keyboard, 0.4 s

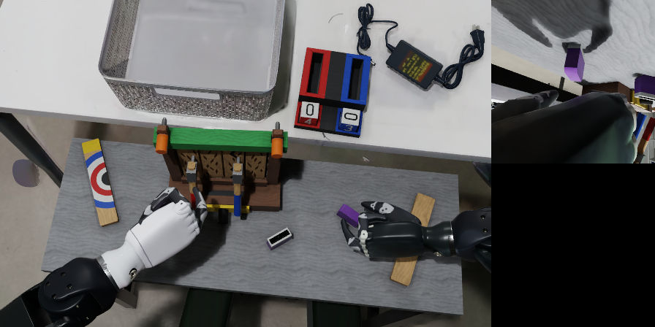R 187 894 252, -40 65 65, -76 16 -63, 37, tips -29 82 168, -31 140 177, -32 98 117, -51 101 113, -69 103 108. L -100 793 257, 3 41 91, 99 -15 3, 37, tips -12 93 169, -14 148 179, 0 104 118, 20 108 119, 38 109 119. Camera 875, 0 93 36, 100 0 0

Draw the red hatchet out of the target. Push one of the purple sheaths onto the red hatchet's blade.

R> d1 f12 s7 k3 q3 l1 L> d10 f7 w10 i4 e3 j7 x4
